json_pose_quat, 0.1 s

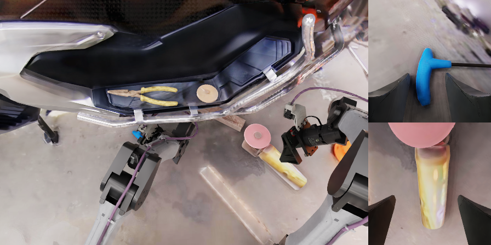R 314 -400 120, 28 46 -84, 54 -80 -26, 86. L 486 84 20, 62 73 -30, 78 -62 7, 48. Camera 54 -12 899, 47 -7 -88, -14 -99 0
{"right": {"position": [0.314, -0.400, 0.120], "rotation": [0.193, -0.926, -0.250, -0.205], "gripper": 0.086}, "left": {"position": [0.486, 0.084, 0.020], "rotation": [0.229, -0.716, -0.368, -0.547], "gripper": 0.048}}

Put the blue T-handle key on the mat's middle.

{"right": {"gripper": 0.087}, "left": {"position": [0.482, 0.085, 0.022], "rotation": [0.230, -0.725, -0.363, -0.538], "gripper": 0.047}}
